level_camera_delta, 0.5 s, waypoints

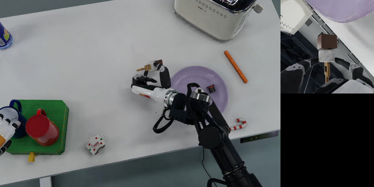R 34 870 437, -8 17 98, -66 73 -18, 32, tips -8 104 204, -9 159 209, -16 119 145, -37 124 145, -55 128 144. L -337 765 187, -3 97 25, 51 -20 83, 32, tips -16 117 185, -11 178 186, 1 134 131, 21 141 129, 39 150 128. Camera 948, 0 93 37, 100 0 0

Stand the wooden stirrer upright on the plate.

R503500495495503507468t500500500m500500500 L500500500500500500505t500500500i500500500
